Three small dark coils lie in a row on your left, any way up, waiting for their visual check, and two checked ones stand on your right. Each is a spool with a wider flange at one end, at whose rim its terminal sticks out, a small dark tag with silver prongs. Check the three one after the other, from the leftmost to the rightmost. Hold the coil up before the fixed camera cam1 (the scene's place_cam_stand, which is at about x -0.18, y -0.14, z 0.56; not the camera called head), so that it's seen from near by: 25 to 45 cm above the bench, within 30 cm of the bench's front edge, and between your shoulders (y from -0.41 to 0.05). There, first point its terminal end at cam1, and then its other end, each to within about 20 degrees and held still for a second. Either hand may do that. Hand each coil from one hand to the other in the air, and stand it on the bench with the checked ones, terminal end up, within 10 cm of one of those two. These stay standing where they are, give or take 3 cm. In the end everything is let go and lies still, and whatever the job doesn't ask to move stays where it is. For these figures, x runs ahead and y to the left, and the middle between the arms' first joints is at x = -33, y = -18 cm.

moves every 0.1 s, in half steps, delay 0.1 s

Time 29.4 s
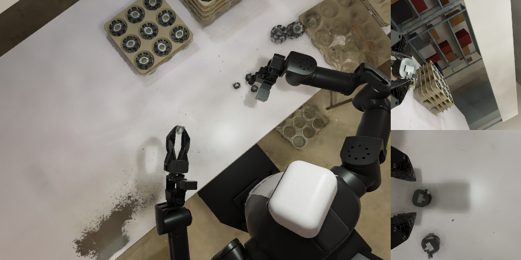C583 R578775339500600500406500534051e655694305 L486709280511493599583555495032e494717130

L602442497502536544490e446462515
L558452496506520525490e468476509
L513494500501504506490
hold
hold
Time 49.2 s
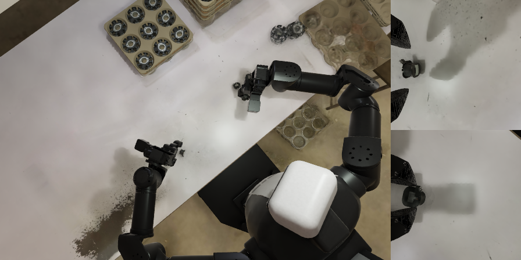C583 R563777326500600496401500513034e645699307 L479777255523597508536484592064e462693169

R500498510e502498501
R499498504
R499498504
R499498504
R499498504
R499498504
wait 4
R500506500 L504510501
R500512500 L506518502
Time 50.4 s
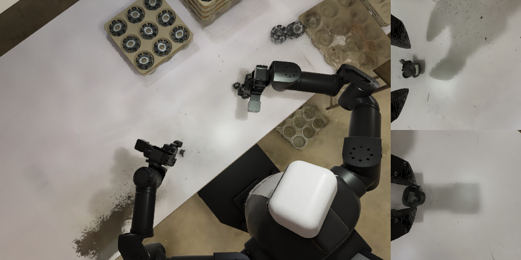C583 R563776328500600499401500511034e644698307 L479777255523597508536484592064e462694170

R501518498 L510522503
R501520496 L510522503500504500500
R500520493 L510522503
R499518494 L509522502
R499520494 L509520502
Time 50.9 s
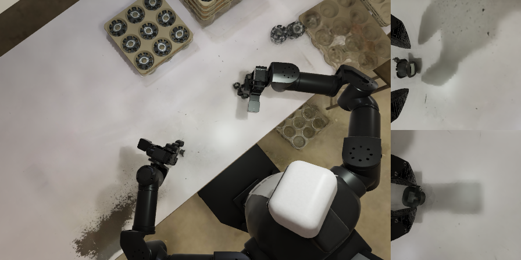C583 R563780329500600500401500511034e644699307 L481782256523597508537484591064e463696171

R499520494 L507518500
R499518494 L507512500
R499514494e498496503 L506510499
R499508494500500500518e499494504 L503506500500500500493
R501502498500500500518 L502502501500500500493
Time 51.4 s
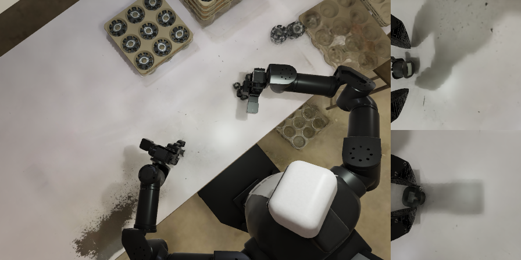C583 R563784328500600499401500511034e643700307 L482785256523597507537484591063e464697172

R500500497500500500516 L502500501500500500486
R500500497500500500507 L502500501500500500486
L502500501500500500486
L500500500500500500486
L500500500500500500486
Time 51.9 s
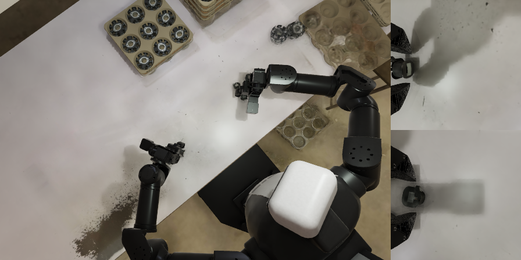C583 R563784328500600500401500511050e644699307 L482785256523597507537484592044e464697172

L500500500500500500486
L500500500500500500486
L500500500500500500486
L500500500500500500486
L500500500500500500493
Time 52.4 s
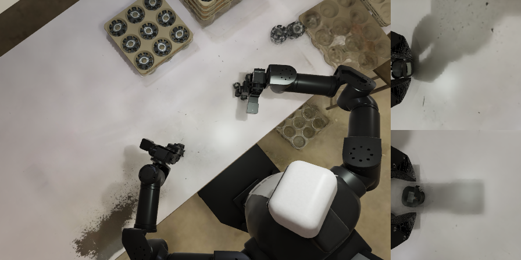C583 R563784328500600500401500511050e644699307 L482785256523597507537484592029e464697172

L500500500500500500493
R502488501 L500492500500500500493
R502476501 L500484500
R496480502 L499486502
R495478504 L496482502
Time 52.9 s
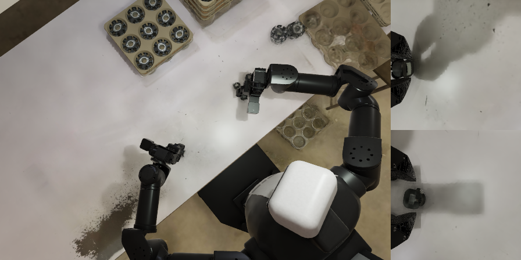C583 R564782328500600499401500511050e644699307 L482784256523597507537485591029e464696172

R497472500 L497474500
R495478504 L496478502
R495478504 L498478503
R498474503 L499474502
R496478505 L498480503
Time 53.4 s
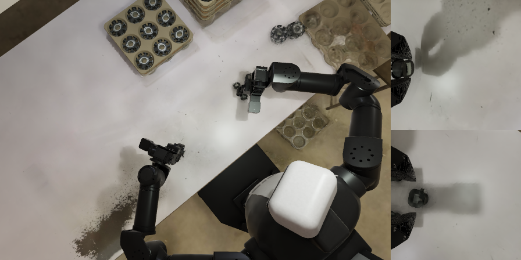C583 R564777328500600499401500511050e645697308 L482779255523597507537485592029e463695171

R496490502e500486507 L496492502
R497496500e498488506
R498496503
R496498502
hold
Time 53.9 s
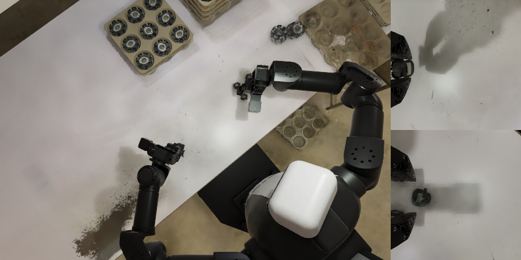C583 R563775328500600500401500511051e645695308 L482778256523597507537484591029e463694170

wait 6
L504498505501500498490e500500500
L512496517509500494490e503504500
L526490535518502489490e504510498
L539486544524502485490e506516495
L548476559530498480490e509520494
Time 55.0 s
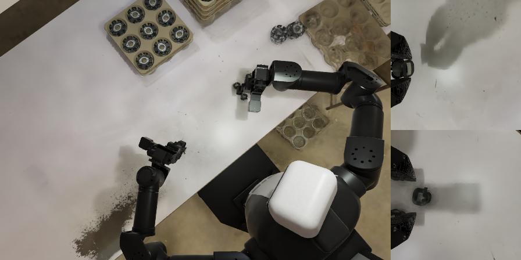C583 R563775328500600500401500511050e645695308 L485776261528595516536474589029e463696170

L558464569538498473490e510524493
L562448574543498470490e514528491
L557434573545496466490e516530489
L554416571549494464490e518532486
L545400564552492461490e519532482
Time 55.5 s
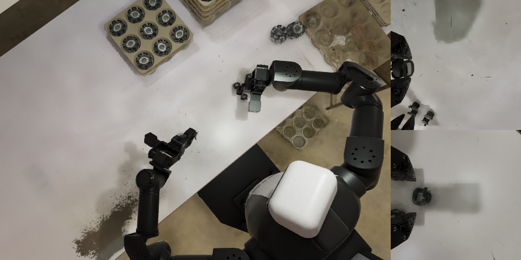C583 R563775328500600500401500511051e645695308 L500762280549572550522435572029e466702167

L533384552553492460490e520532480
L516374539553488460490e521532478
L498368526553486460490e522530474
L487366508553486460490e522528474
L469368492550486460490e525528474
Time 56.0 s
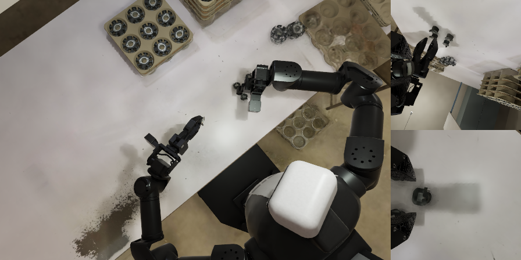C583 R563775328500600500401500511051e645695308 L505725292559511580483405526029e472710160

L456374475549486462490e525526474
L445382464546484465490e524522471
L440396453541484468490e523518470
L439410444537486470490e522516471
L443424442533488472490e521514476
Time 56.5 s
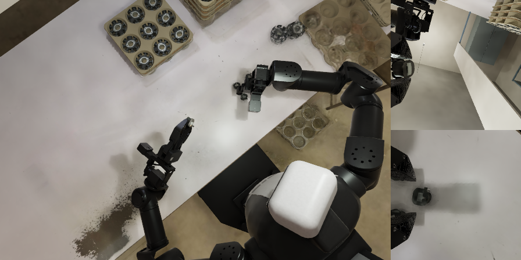C583 R563775328500600500401500511051e645695308 L493696283546465581455412487029e477714154

L445440446528488479490e518512479
L456454452523490482490e513508482
L468468463517494488490e511506486
L484486478508496493490e508504493
L492496491e504502495
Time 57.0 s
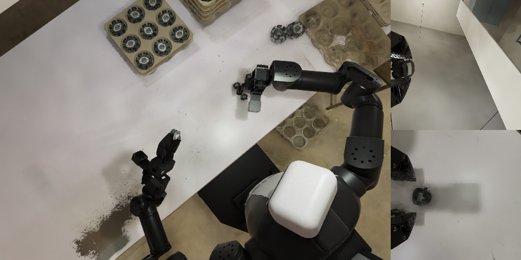C583 R563775328500600500401500511051e645695308 L482683272532442574444425465029e480716150

hold
hold
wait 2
R477494488495502506500e494504501
R409476454485504526500e478520499
R328442416473508552500e460538493
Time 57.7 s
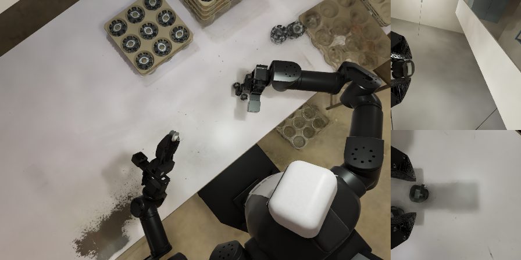C583 R558774326495600496401495513051e643697308 L481682271531441574444425464029e480717149

R273396379457512573500e445556486
R254340365445520584500e435568476
R267288380434526588500e429574464
R306254412425532586500e430576453
R359250461422536577500e436572445
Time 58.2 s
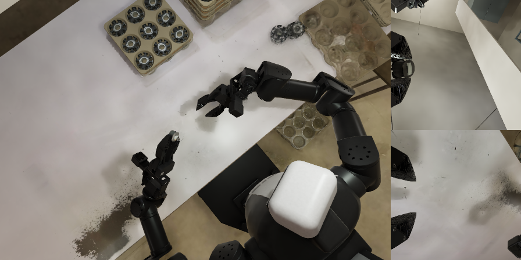C583 R500735296430561464429446545051e628711303 L481682271531441574444426464029e480717149

R412272504425534566500e442564441
R455314536433532552500e455554444
R484372548446524535500e468540453
R499428534467514520500e480522470
R502476517487506508500e495510486
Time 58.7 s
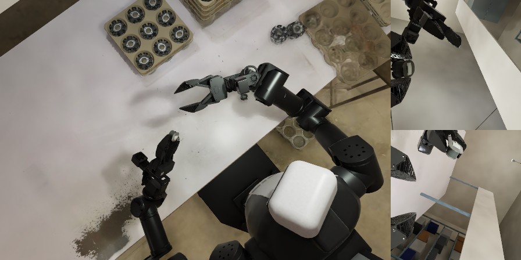C583 R481687298405499469472461588051e616724291 L481682271531441574444426464029e480717149

R502498504
hold
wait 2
L502504507e501502506
L505516524496494505490e504508508
L509532544493488510490e510514510
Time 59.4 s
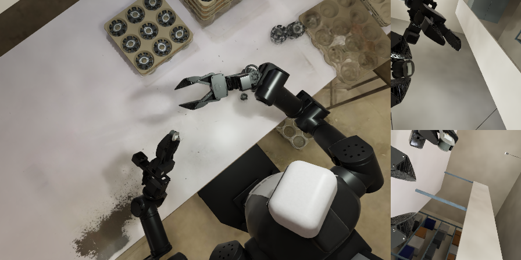C583 R482685299405496470474463589051e615725289 L482684272531442575445425464029e481717150

L513540560491482516490e515520514
L510544570491476518490e520526517
L503538572493470522490e526530519
L493526570496464525490e527530520
L482508561502460524490e529530522
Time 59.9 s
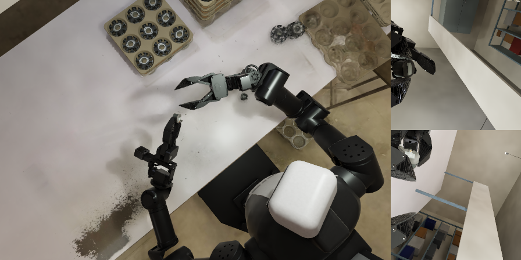C583 R482685299405496470474463589051e615725289 L482695290522454586468413461029e485723153

L473488550506460525490e530530523
L468474536508458523490e530528523
L462458521512458521490e530524520
L465450506514462518490e526522519
L470448497515468514490e522518517
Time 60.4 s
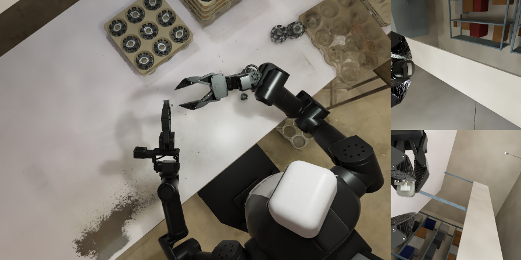C583 R482685299405496470474463589051e615725289 L472691300498451587506413451029e492729158

L479456492512476511490e518512513
L489474494506486505490e511508508
L495490496e505504504
hold
hold
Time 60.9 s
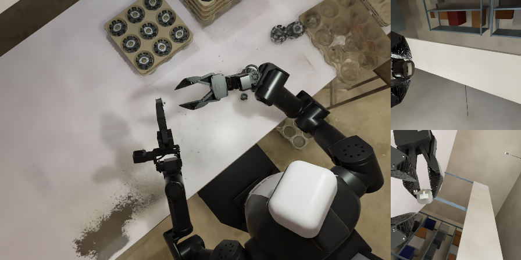C583 R482685299405496470474463589051e615725289 L468683298488444582519417447029e495732161

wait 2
R491500496
R480500493
R476498492
R479496494
R480496493
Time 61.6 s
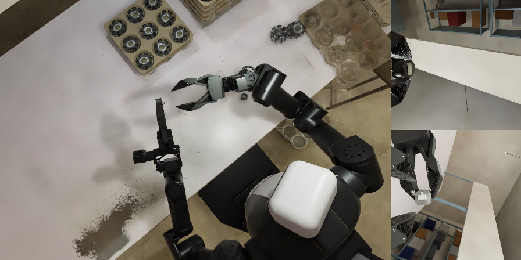C583 R478685298405496470474464589051e613725289 L468683298488445582519417447029e496732161

R482496494e494488515
R484496495e497486518
R487498498
R486498495
R487496498
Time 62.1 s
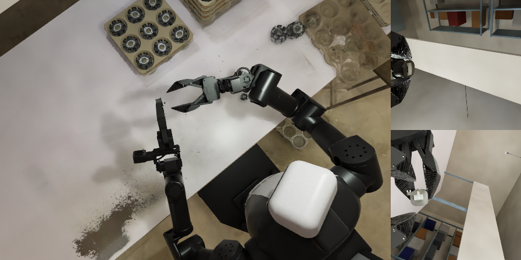C583 R475685297405496470474464589051e611723291 L468683298488445582519417447029e496732161

R487496498
R490496497
R490496497e499490512
R491496498e502488514
R493500500
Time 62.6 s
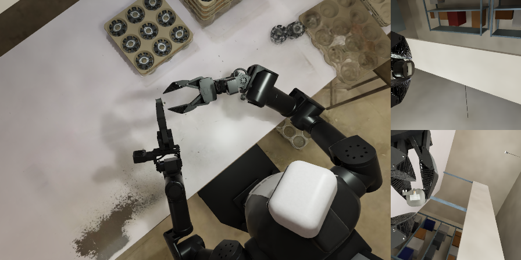C583 R472685296405496470474464590051e609723291 L468683298488445582519417447029e496732161

R492500497
R491498498
R490496497
R490496497
R490496497e499488512
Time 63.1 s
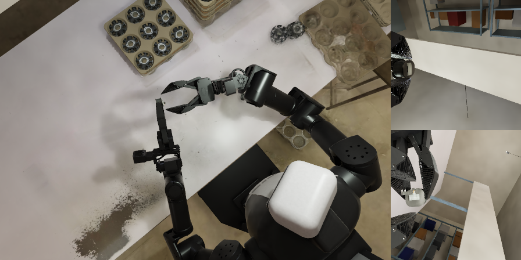C583 R470685296405496470474464590051e608721292 L468683298488445582519417447029e496732161

R490496497e499488514
R491498498
R496498499501500498460
R499498502501500498460
R500496500502500501460
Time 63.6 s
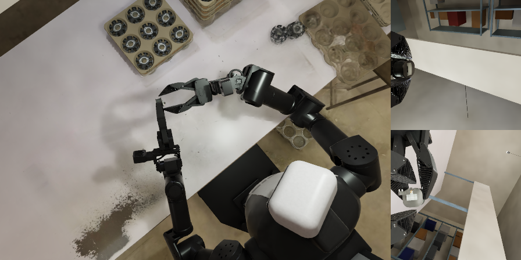C583 R468685295405497470473464590037e608720294 L468683298488445582519417447029e496732161

R500496497502500501468
R498498499502500501468
R500498500502500501468
hold
hold
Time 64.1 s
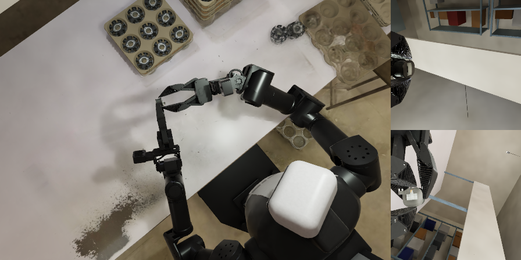C583 R468685295405496470474464589032e608720294 L468683298488444582519417447029e496732161

hold
hold
L500500503500500500536
L500500503500500500536
L500500500500500500529
L498498499502500501512
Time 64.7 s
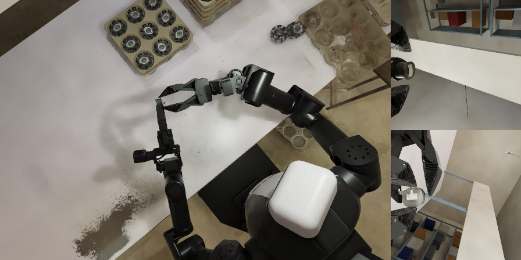C583 R468684295405496470474463589032e608720294 L468683299488445582519417447057e496732161

hold
hold
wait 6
R526502509e522504501
R574504525e565508504
R584506528e576508502
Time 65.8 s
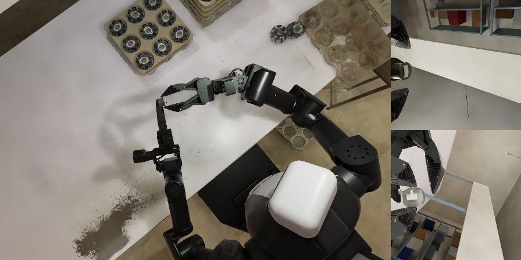C583 R472684296405496470473463589032e610720294 L468683298489444582519418447064e496732161

R546506515e543506500
R511504498
R502502497
hold
hold
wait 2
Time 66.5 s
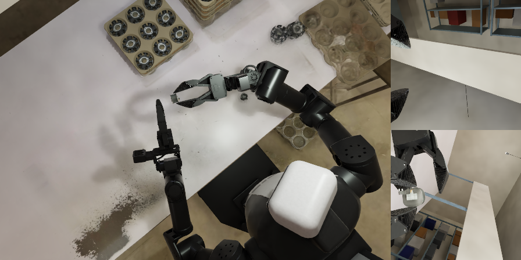C583 R481685299405496470474463589032e619721294 L468683298489444582519418447064e495732161

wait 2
R504506495497496498490e503500500
R516522479492488494490e510502497
R530540463483478490490e521504496
R551552446475468486490e530506493
R571552436468458486490e537508490
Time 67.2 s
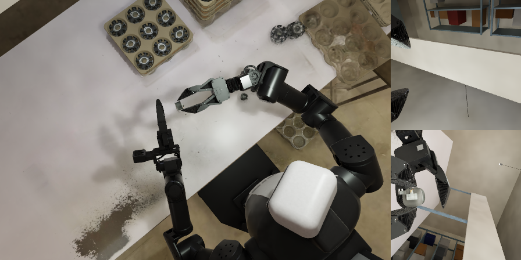C583 R486690292409498458460473588032e622722294 L468683298489444582519418447064e495732161

R592544431461452488490e543506490
R610528437457450490490e548506489
R625510447455448496490e550504487
R636490462453450502490e551502486
R640478483454454505490e551500486
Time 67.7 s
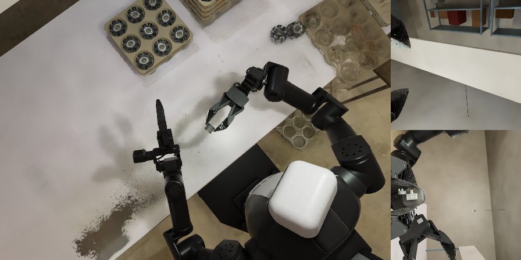C583 R515694273439480424422505562032e633723291 L468683298489444582519418447064e495732161

R639468502454458511490e550498487
R631466516459464514490e544496488
R616470525464472515490e538496489
R596474529469480514490e532496491
R571484526477486510490e522496494
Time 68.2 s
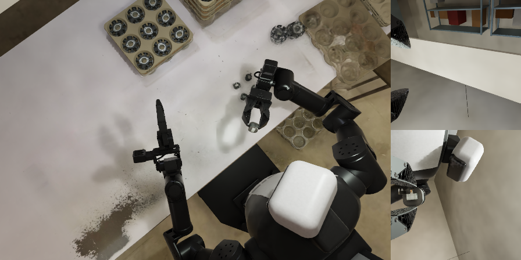C583 R551684275472444422404510527032e643722289 L468683298489444582519418447064e495732161

R541492518488492506490e512496497
R514500508e503498500
hold
hold
hold
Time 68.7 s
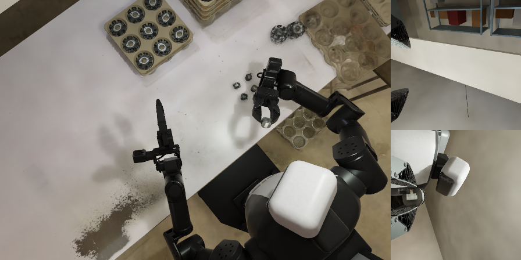C583 R558683278478437425403508522032e646721288 L468683298489444582519418447064e495732161

hold
hold
hold
hold
hold
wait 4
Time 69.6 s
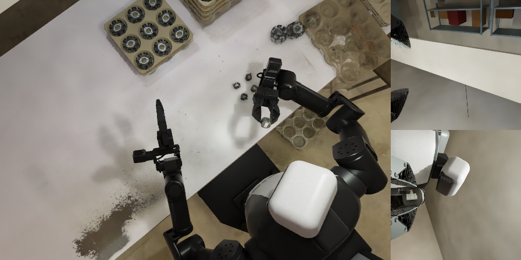C583 R558683278478437425403508522032e646722288 L468683298489444582519418447064e495732161

hold
hold
hold
hold
hold
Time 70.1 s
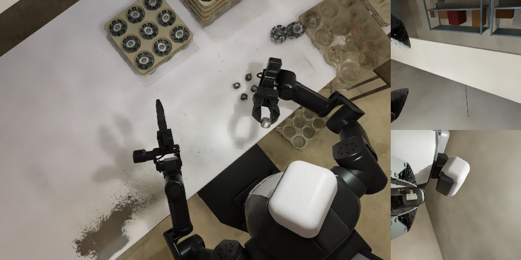C583 R558683278478437425403508522032e646722288 L468683298489444582519418447064e495732161

hold
hold
R498502499e497500500
R492510494506500499490e496500502
R485520486512500497490e494498505
R477528480519502494490e491496508
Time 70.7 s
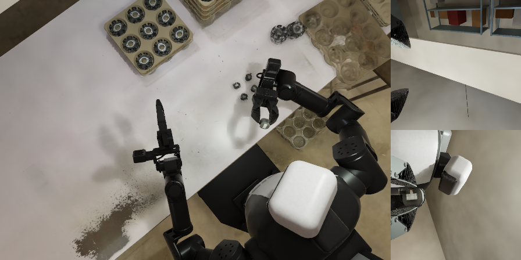C583 R557685277478440424403509522032e646721288 L468683298489444582519418447064e495732161

R471540476523502492490e489496512
R466552472529502492490e486494515
R463564472534502491490e484492518
R462572474540502490490e483490520
R462582477543502490490e482488521
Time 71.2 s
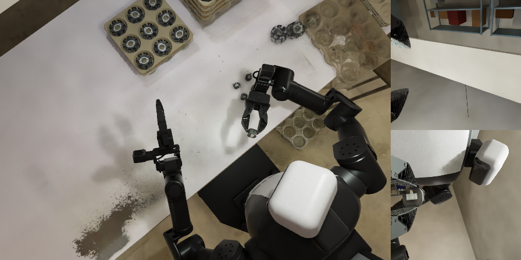C583 R549699270472463411404510526032e643720291 L468683298489444582519418447064e495732161

R464590481547500490490e482486521
R468600489551500488490e479486522
R470604500554500491490e480484523
R476608512556498492490e479482524
R480608523557496490490e476480525
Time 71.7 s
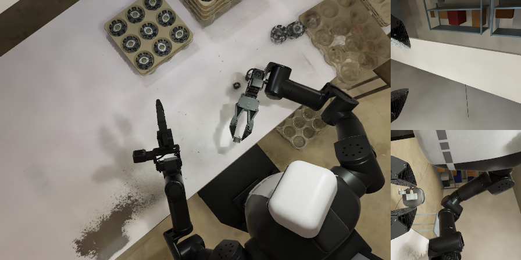C583 R541727267471510405405506530032e638717296 L468683298489444582519418447064e495732161

R485606536560494490490e478480523
R491604548562494491490e479478524
R494596561560492493490e480478523
R500590573560490493490e480476523
R501580581558490493490e482476521
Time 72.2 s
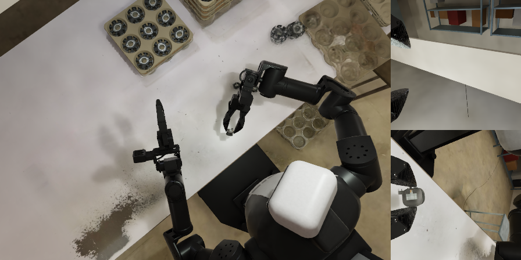C583 R539756279479561424403499525032e633712302 L468683298489444582519418447064e495732161

R505570589556490492490e483476520
R508558596556488492490e484478518
R507544598553488492490e485478516
R508534596549488494490e488478516
R509524592545488494490e489478514
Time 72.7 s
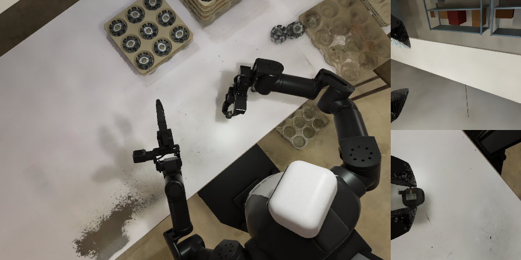C583 R542773304491592462401496513032e629707306 L468683298489444582519418447064e495732161

R509516587540490493490e490480513
R507508578536490495490e492484511
R505502566531492496490e494486508
R505498554522494497490e494488508
R502498541517494498490e495490506
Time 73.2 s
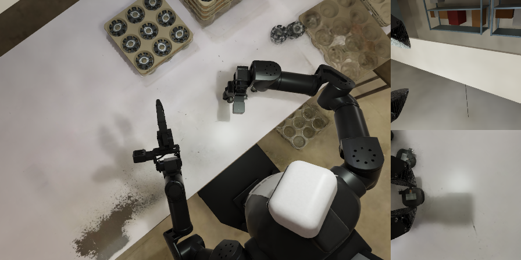C583 R545777324499600493400499503032e627703309 L468683298489444582519418447064e495732161

R501498526511498498490e496494505
R497496510e499496502
R495496504
R496496502
R496496502
R496496502
R498498503
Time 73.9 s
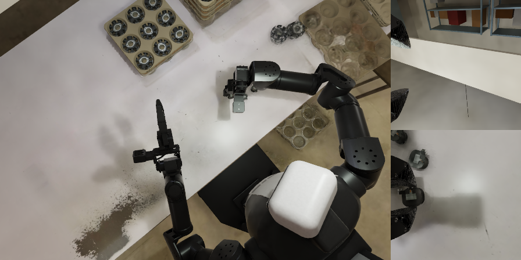C583 R545777328500600500400501502032e627702309 L468683298489444582519418447064e495732161

R499498502
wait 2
R500508500
R500518500
R501524498
R502526494
